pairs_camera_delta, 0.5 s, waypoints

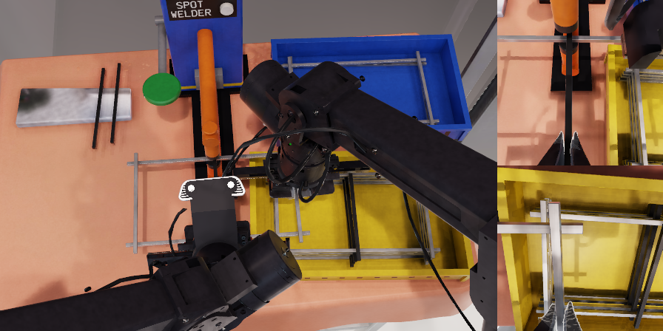R 65 39 817, -1 42 91, 100 -6 4, 5. L -39 80 792, -5 -36 93, 100 -9 2, 5. Camera 868, 1 -41 -91

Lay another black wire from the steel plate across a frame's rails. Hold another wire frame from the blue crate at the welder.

R: position x=-1 y=+0 z=+2 rotation rx=+0.1 ry=-0.2 rz=+0.1 grip=-5 | L: position x=+0 y=+3 z=+7 rotation rx=-0.7 ry=-0.5 rz=+0.4 grip=+12
